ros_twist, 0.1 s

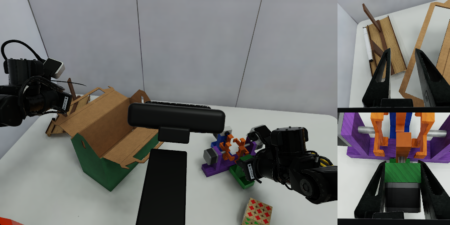R 285 -204 79, 67 40 -63, 52 -86 0, 36. L 352 349 211, 88 8 -47, -6 -96 -27, 29. Camera -154 -37 593, 77 10 -63, 13 -99 0

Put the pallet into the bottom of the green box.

right_twist: {linear: {x: 0.000, y: 0.000, z: 0.000}, angular: {x: -0.04, y: -0.02, z: 0.33}}
right_gripper: {position: 0.000}
left_twist: {linear: {x: 0.086, y: 0.052, z: -0.026}, angular: {x: -0.15, y: 0.04, z: 0.12}}
left_gripper: {position: 0.030}
